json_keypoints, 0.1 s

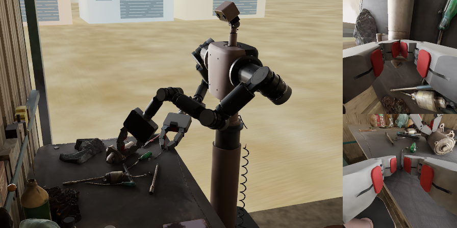R 333 -59 19, 55 76 -36, 81 -58 0, 23. L 576 16 54, 42 -40 -82, -59 56 -58, 11. Base. Camera 753 1658 856, -24 -91 -34, -97 26 0
{"right": {"points": [267.9, -149.4, 62.7, 316.0, -46.1, 19.4, 350.6, -71.0, 19.5]}, "left": {"points": [526.5, 64.6, 152.2, 567.2, 25.0, 45.4, 585.6, 7.6, 63.3]}, "base": [0.0, 0.0, 0.000]}

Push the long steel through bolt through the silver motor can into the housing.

{"right": {"points": [268.4, -151.1, 63.0, 316.6, -48.0, 19.4, 351.2, -72.9, 19.5]}, "left": {"points": [526.5, 64.8, 152.2, 567.2, 25.2, 45.4, 585.5, 7.9, 63.1]}}
